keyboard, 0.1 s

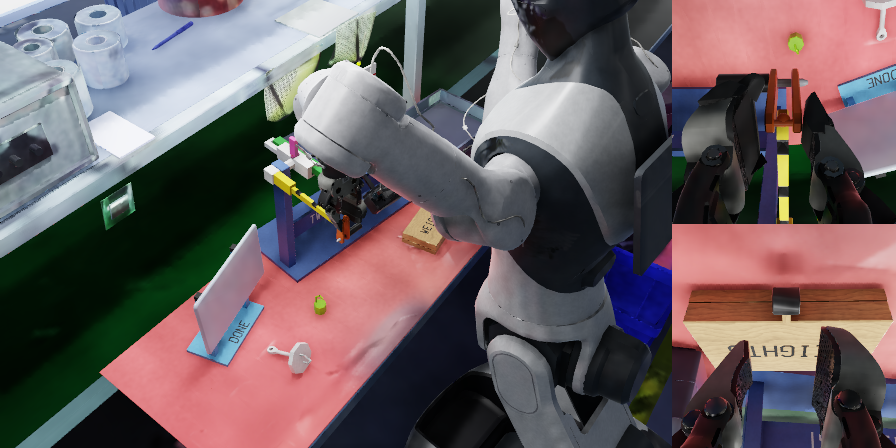R 307 1065 1125, -24 96 14, -52 0 -86, 36. L 16 828 865, 12 99 -12, -72 0 -69, 21. Camera 1140, 0 69 72, 100 0 0

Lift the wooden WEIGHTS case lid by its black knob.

L> a1 f1 w1 x15
